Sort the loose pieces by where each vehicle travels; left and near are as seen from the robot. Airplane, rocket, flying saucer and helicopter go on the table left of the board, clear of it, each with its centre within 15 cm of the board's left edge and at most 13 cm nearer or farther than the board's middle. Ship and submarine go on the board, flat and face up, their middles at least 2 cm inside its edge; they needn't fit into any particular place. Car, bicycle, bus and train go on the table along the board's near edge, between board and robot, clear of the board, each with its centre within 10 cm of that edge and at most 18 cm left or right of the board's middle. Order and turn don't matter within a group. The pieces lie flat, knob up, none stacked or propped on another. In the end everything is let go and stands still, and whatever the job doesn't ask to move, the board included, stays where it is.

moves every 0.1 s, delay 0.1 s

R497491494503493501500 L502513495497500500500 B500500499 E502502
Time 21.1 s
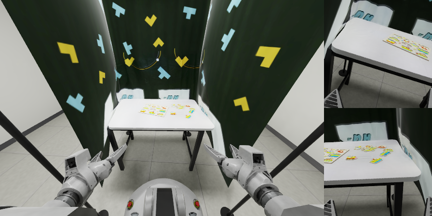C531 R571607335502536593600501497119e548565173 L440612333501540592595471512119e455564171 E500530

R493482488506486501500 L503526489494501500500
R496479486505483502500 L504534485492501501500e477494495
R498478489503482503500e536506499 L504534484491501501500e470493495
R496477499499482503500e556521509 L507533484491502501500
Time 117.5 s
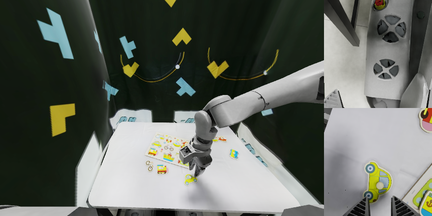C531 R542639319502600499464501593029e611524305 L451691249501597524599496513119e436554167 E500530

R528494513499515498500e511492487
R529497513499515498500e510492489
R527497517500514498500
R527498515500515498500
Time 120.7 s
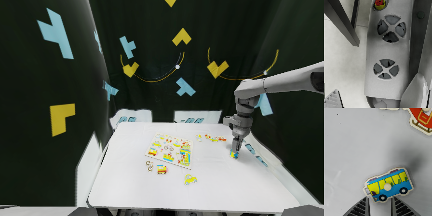C531 R617639352510598481586501551029e615520302 L451691249501597524599496513119e436554167 E500530

R503503507
R502505502
R503506501
R503506501e496496504
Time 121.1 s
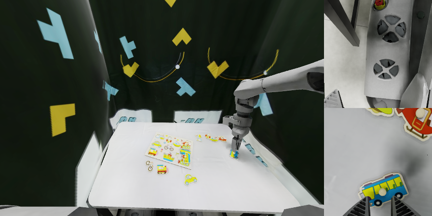C531 R618640354510598482586500551029e613519303 L451691249501597524599496513119e436554167 E500530

R503505501e495494504
R501499507
R501498506
R501499503
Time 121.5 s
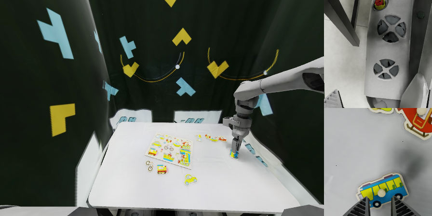C531 R619642354510598482586500552029e613518304 L451691249501597524599496513119e436554167 E500530

R500499502
hold
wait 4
R500505500
R500509500
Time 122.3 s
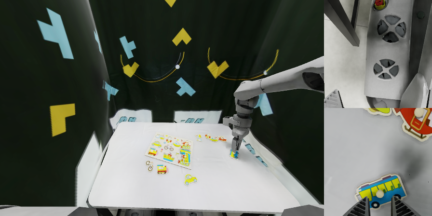C531 R619642355510598482586500552029e612518304 L451691249501597524599496513119e436554167 E500530

R501511499
R500509500
R499507501
R499506501
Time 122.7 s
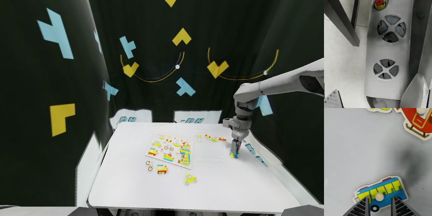C531 R619645354510598482586500551029e612520304 L451691249501597524599496513119e436554167 E500530

R499506501
R499506502e496499504
R499505502e496499504
R502502503
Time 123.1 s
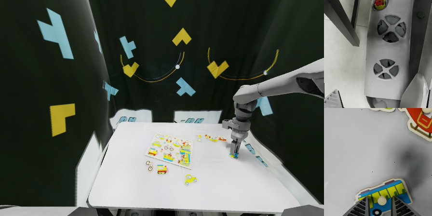C531 R619648354510598482586501551029e612521305 L451691249501597524599496513119e436554167 E500530

R501501502
hold
hold
hold
R500501501500500499478
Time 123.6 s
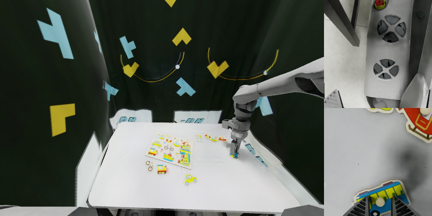C531 R619648354510598482586500551029e611520305 L451691249501597524599496513119e436554167 E500530

R500500500500500499478
R499500500500500500493
hold
hold
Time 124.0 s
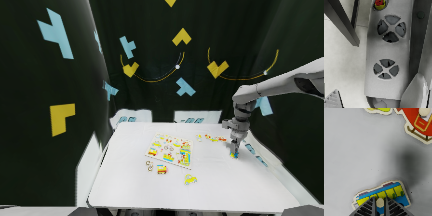C531 R619648355511598483586500552011e611520305 L451691249501597524599496513119e436554167 E500530

hold
R500495499
R500490499
R502481500
R504476500
R504484501
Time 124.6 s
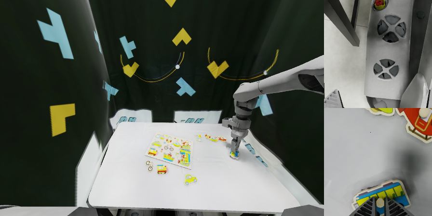C531 R618643354510598482586501551011e612518305 L451691249501597524599496513119e436554167 E500530

R503494501
R503499498
R504499498
R504499499
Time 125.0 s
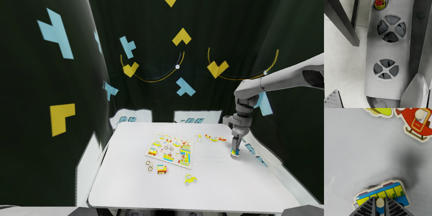C531 R618640355510598482586501552011e612516304 L451691249501597524599496513119e436554167 E500530

R504500499
R503500500
R503500500
R502500500
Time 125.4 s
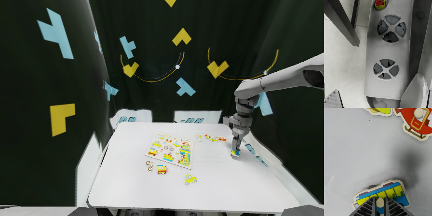C531 R619640354510598482586500551011e612516304 L451691249501597524599496513119e436554167 E500530

hold
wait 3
R486500496
R472500491500498500500
R460499488500497501500
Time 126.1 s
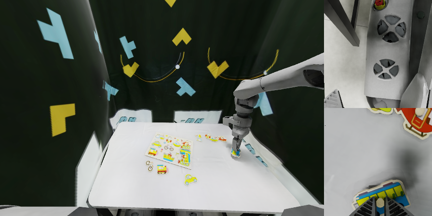C531 R617641353512598483585499552011e612516304 L451691249501597524599496513119e436554167 E500530

R473499492
R473499492500498501500
R466499491e493489504
R460499488499497501500e491487506
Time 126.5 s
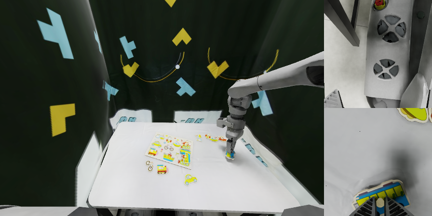C531 R605641349512598483584499554011e612514304 L451691249501597524599496513119e436554167 E500530

R474498497501497500500
R472499496501497501500
R465499493
R459499490500497501500e486487509
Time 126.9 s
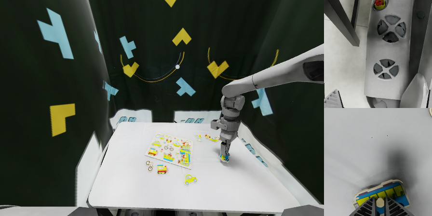C531 R594640345513598483583499556011e609511306 L451691249501597524599496513119e436554167 E500530

R472499494e487486508
R473498496501497501500
R467499493
R461500490500497501500
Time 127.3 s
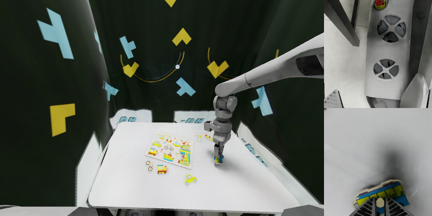C531 R583640341513598483581500559011e605507308 L451691249501597524599496513119e436554167 E500530

R471500496
R471500495
R464500491501498501500
R459500489501496501500
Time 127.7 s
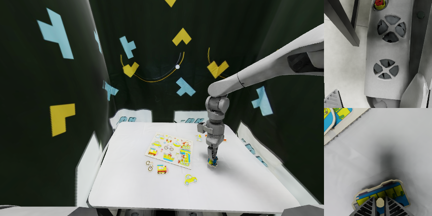C531 R572640337514598483580499561011e600505311 L451691249501597524599496513119e436554167 E500530

R471500494
R471500495
R464500492500498501500
R459500489500497501500
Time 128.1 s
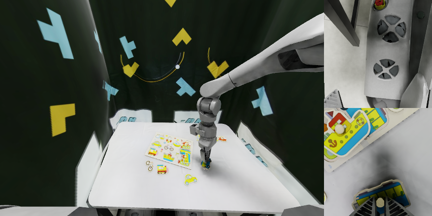C531 R561640334514598484578499563011e595503314 L451691249501597524599496513119e436554167 E500530

R472501491
R472501492500498501500
R464501490500497501500
R459501487500497501500
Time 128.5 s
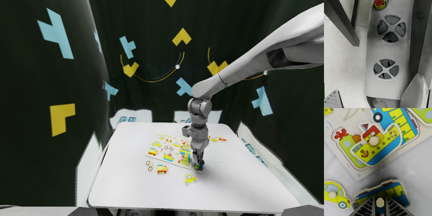C531 R549639330514598485576499565011e588502317 L451691249501597524599496513119e436554167 E500530

R472501491
R473501491500498501500
R465501489500498501500
R459501487500497501500
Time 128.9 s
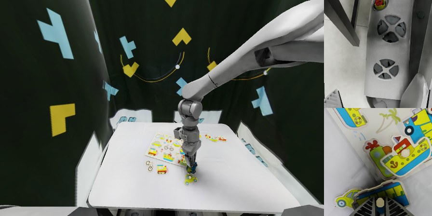C531 R538639327515598485574499567011e580501319 L451691249501597524599496513119e436554167 E500530

R472501491
R474503492500498500500e484508505
R471505492e482511506
R471506490
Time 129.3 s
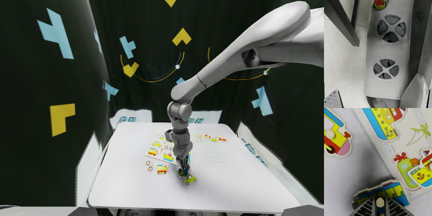C531 R528640323516598486572499570011e572502321 L451691249501597524599496513119e436554167 E500530

R479504493500499501500
R483506495
R485508495
R487506496
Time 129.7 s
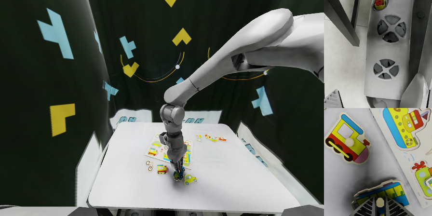C531 R522642321516598486570499571011e567505322 L451691249501597524599496513119e436554167 E500530

R490506497
R492508498
R492508498
R494506499
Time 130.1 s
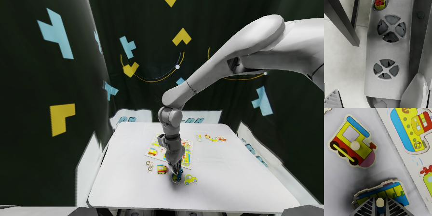C531 R520644320516598486571499571011e565507323 L451691249501597524599496513119e436554167 E500530

R495505500
R496506501
R497507501
R497507501
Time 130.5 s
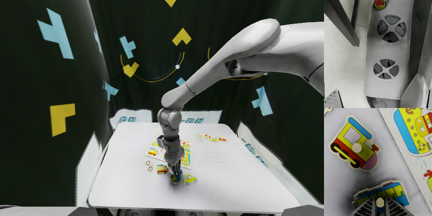C531 R519646320515598486571499571011e564508323 L451691249501597524599496513119e436554167 E500530

R497505500
R497503500
R497502500e503506501
R498502500e503505501
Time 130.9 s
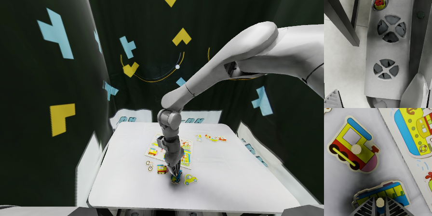C531 R519647320516598486571499571011e564509323 L451691249501597524599496513119e436554167 E500530

R496501499
R496500499
R496500499
R497500500
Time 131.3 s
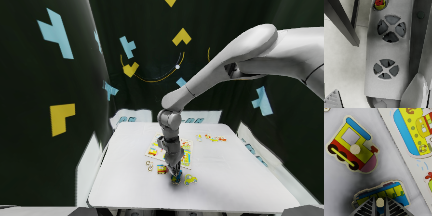C531 R519647320516598486571499571011e565510324 L451691249501597524599496513119e436554167 E500530

R498500499
hold
hold
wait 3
R500500500500500500520
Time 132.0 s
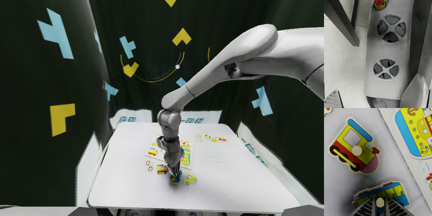C531 R518647320515598486571499571011e565510324 L451691249501597524599496513119e436554167 E500530

R500500500500500500520
R500500500500500500513
hold
hold
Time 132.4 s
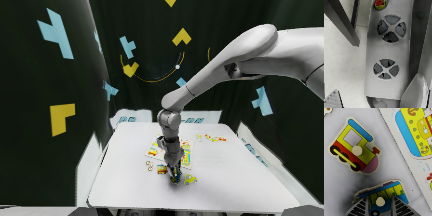C531 R518647320515598486571499571029e565510324 L451691249501597524599496513119e436554167 E500530

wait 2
R502489502
R503477504501501501500
R508473510502503501500
R513476516503504502500
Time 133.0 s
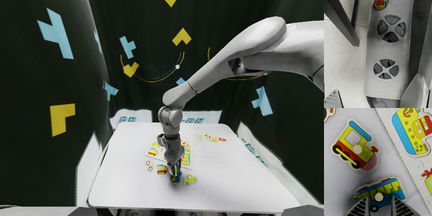C531 R519643321514598487572500570029e567507323 L451691249501597524599496513119e436554167 E500530

R520484523504504502500
R526491528504505502500
R526494529504506502500
R518496519502504501500
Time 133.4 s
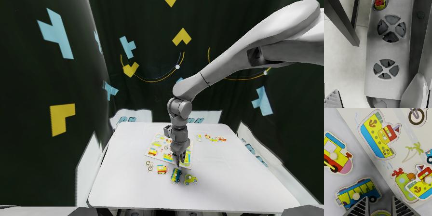C531 R525637330509599491576499565029e577502320 L451691249501597524599496513119e436554167 E500530

R518498519503503502500e522505495
R524499526504504502500e528507493
R526500527504506502500
R518500518502504501500
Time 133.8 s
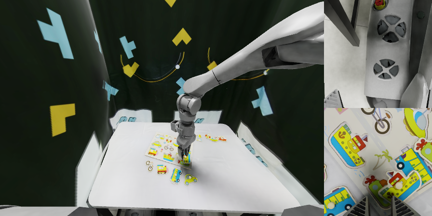C531 R532636340506600496579498561029e586503318 L451691249501597524599496513119e436554167 E500530

R519501519502504502500
R524501524503505502500
R528501527504506502500
R519500518502504501500
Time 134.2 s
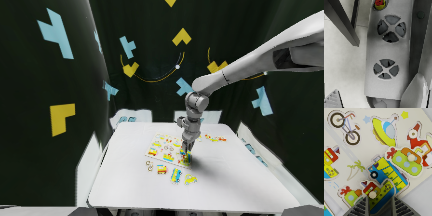C531 R540637349503600500583498556029e593505315 L451691249501597524599496513119e436554167 E500530

R519499520502504502500
R523500525503504502500
R528501527504505502500
R520501516502504501500e514510493
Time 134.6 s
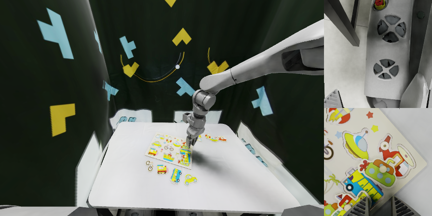C531 R547636359499600505586498551029e598507313 L451691249501597524599496513119e436554167 E500530

R520501518502505502500e514511493
R523501524503505502500
R526501527504505502500
R519501516502503501500
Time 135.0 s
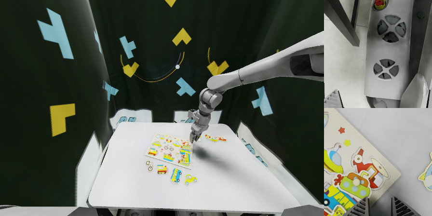C531 R554636369497599510589498546029e603510310 L451691249501597524599496513119e436554167 E500530

R520502517502504502500
R524502523503505502500
R527503525503506502500
R519503518503504501500e507511496
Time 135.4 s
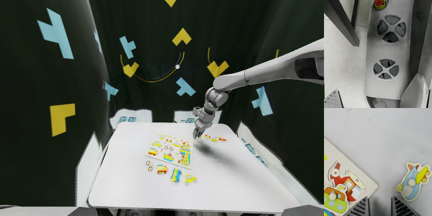C531 R561636378494599515591499541029e606512309 L451691249501597524599496513119e436554167 E500530

R516505514502503501500e505512498
R514507513501503501500
R514507511
R510506509501501500500
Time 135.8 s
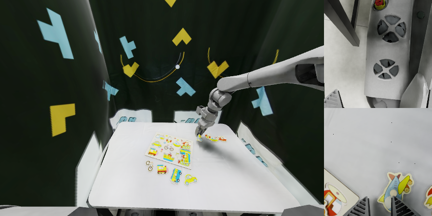C531 R567638384493598518593500537029e608516308 L451691249501597524599496513119e436554167 E500530

R508504507
R506503506501501501500
R505502505
R504504503
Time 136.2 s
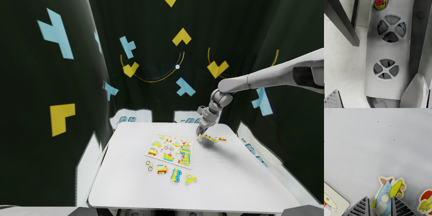C531 R569639387492598519593500536029e608518308 L451691249501597524599496513119e436554167 E500530

R503505503
R502505502
R502505502
R502505503
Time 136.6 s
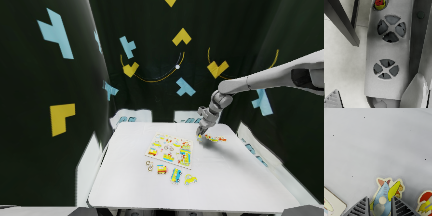C531 R570641388492598519593500536029e608519308 L451691249501597524599496513119e436554167 E500530

R502503502
hold
hold
hold
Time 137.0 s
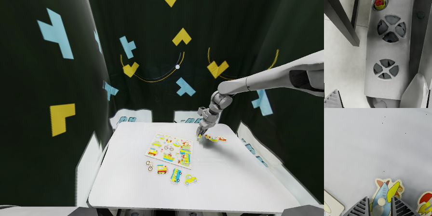C531 R571642388492598519593500536029e607519309 L451691249501597524599496513119e436554167 E500530

R501505501
R502508501
R502509500
R502508500
R501507500
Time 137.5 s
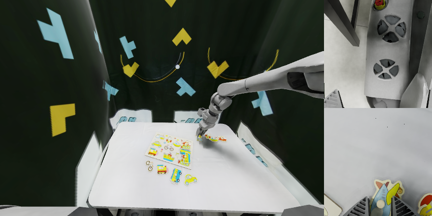C531 R571644389492598520593500536029e607521309 L451691249501597524599496513119e436554167 E500530

R501507499
R501506499
R502506499
R502506500
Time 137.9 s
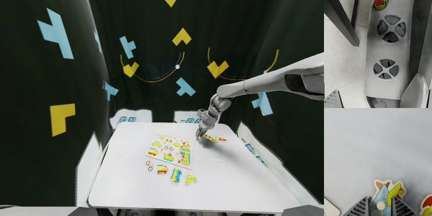C531 R571647389492598520593500536029e607522309 L451691249501597524599496513119e436554167 E500530

R502504500
R501502499
hold
hold
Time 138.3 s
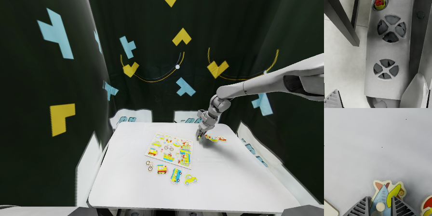C531 R571648389492598520593500536029e607522309 L451691249501597524599496513119e436554167 E500530

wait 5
R501500500500500499478
R501500500500500500478
R499500499500500500493
hold
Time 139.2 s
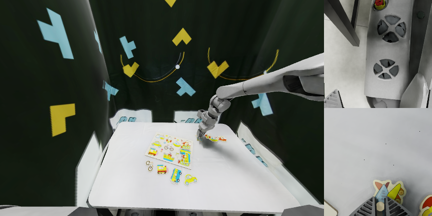C531 R571648389493598520593500536011e606522310 L451691249501597524599496513119e436554167 E500530

hold
hold
R500495500
R500490500
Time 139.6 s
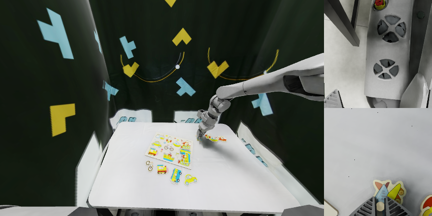C531 R571648389493598520593500536011e607522309 L451691249501597524599496513119e436554167 E500530

R501482500
R502476500
R502483500
R501493501
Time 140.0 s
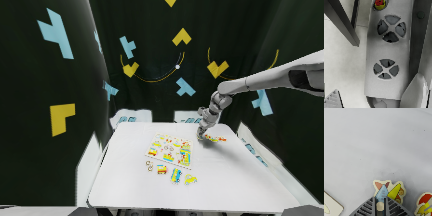C531 R571641388493598520593500536011e607519309 L451691249501597524599496513119e436554167 E500530

hold
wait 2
R486499497500495500490
R471499495500489500490
R470498496500489500490
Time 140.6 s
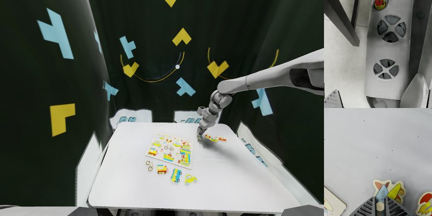C531 R568641387492598519592500540011e607518309 L451691249501597524599496513119e436554167 E500530

R469497497500489500490
R464498496500487500490
R469499496500489500490e492504506
R470500495500488500490e492506506
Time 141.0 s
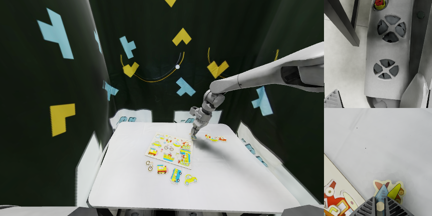C531 R556640386489598518585500553011e602517312 L451691249501597524599496513119e436554167 E500530

R468503491500487500490
R470502492499489500490
R469500494500489501490
R465499495500487500490
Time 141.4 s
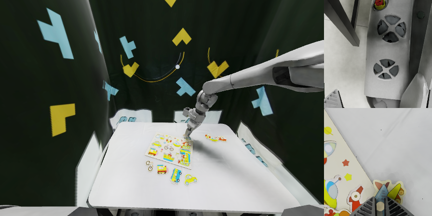C531 R545640383487598515575500566011e598518315 L451691249501597524599496513119e436554167 E500530

R469499495500489500490
R468500496500488500490e487505508
R465500496501487501490e485507508
R472502493500490500490
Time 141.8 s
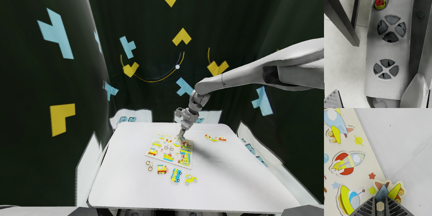C531 R532639382484598514564499577011e593518318 L451691249501597524599496513119e436554167 E500530

R470501493500489500490
R463499494500486501490
R468499497500489501490
R468499497500489501490
